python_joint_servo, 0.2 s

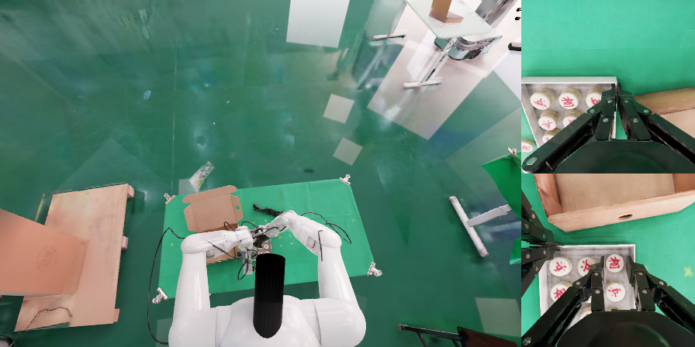R joints 89 -81 -79 52 -101 -55 35, 388 47 20, 2 42 -91, 100 -1 2, 30. L joints -96 81 96 -79 115 76 16, 300 74 19, -3 1 -100, 0 100 1, 2. Camera 55 0 1442, 48 -2 -88, -7 -100 -2
right.servo_j([1.561, -1.420, -1.378, 0.904, -1.754, -0.967, 0.619])
right.gripper.move(0.030)
left.servo_j([-1.668, 1.416, 1.683, -1.371, 2.008, 1.324, 0.281])
left.gripper.move(0.002)

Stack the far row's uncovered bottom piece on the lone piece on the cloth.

right.servo_j([1.559, -1.424, -1.374, 0.896, -1.749, -0.965, 0.611])
right.gripper.move(0.031)
left.gripper.move(0.000)
